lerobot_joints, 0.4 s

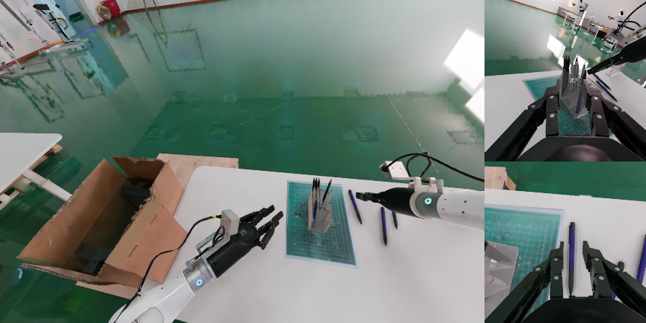R joints 103 -59 -121 45 -52 -22 74, 640 -240 71, 54 22 -81, 21 -97 -12, 27. L joints -17 66 17 -75 28 34 30, 465 51 172, 80 -59 -12, -54 -78 32, 31. Camera 215 21 707, 61 26 -75, 25 -96 -12
{"right_j1.pos": 102.6, "right_j2.pos": -59.2, "right_j3.pos": -121.1, "right_j4.pos": 44.9, "right_j5.pos": -52.3, "right_j6.pos": -21.5, "right_j7.pos": 74.3, "right_grip.pos": 29, "left_j1.pos": -17.1, "left_j2.pos": 66.0, "left_j3.pos": 17.1, "left_j4.pos": -74.6, "left_j5.pos": 28.2, "left_j6.pos": 33.7, "left_j7.pos": 29.9, "left_grip.pos": 33}

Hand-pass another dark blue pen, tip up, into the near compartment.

{"right_j1.pos": 94.1, "right_j2.pos": -59.5, "right_j3.pos": -112.4, "right_j4.pos": 40.0, "right_j5.pos": -49.6, "right_j6.pos": -19.2, "right_j7.pos": 65.7, "right_grip.pos": 28, "left_j1.pos": -17.2, "left_j2.pos": 66.6, "left_j3.pos": 16.9, "left_j4.pos": -74.7, "left_j5.pos": 28.8, "left_j6.pos": 33.9, "left_j7.pos": 31.7, "left_grip.pos": 34}
